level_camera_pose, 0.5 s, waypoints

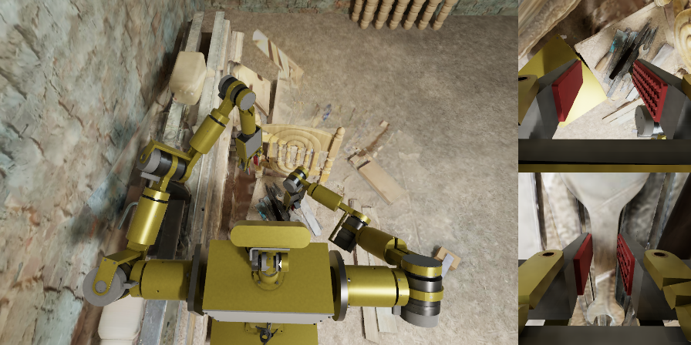R 153 1408 627, -6 100 -4, -88 -7 -47, 22. L -35 956 604, 2 100 -3, 64 1 77, 46. Camera 1445, 0 86 52, 100 1 0
R538852407494600496412493453022 L491739401502600497564501577046

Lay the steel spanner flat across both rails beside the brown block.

R531824403491600502417494444000 L491739401502600498564500577045
